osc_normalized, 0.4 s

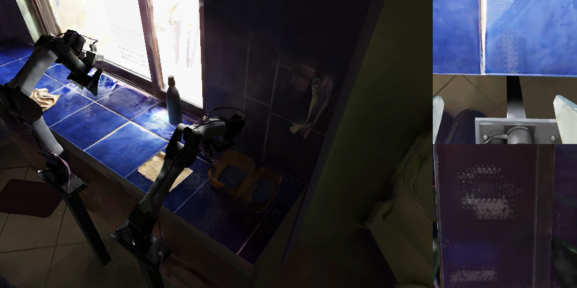R 526 -187 26, 21 61 -76, 95 -33 0, 87. L 270 299 313, 46 1 -89, 3 -100 0, 87. Camera -285 -787 1006, 59 43 -68, 59 -80 0

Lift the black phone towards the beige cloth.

[0.012, 0.003, 0.005, 0.000, -0.008, -0.009, -1.00, 0.000, 0.000, 0.000, 0.000, 0.000, 0.000, -1.00]
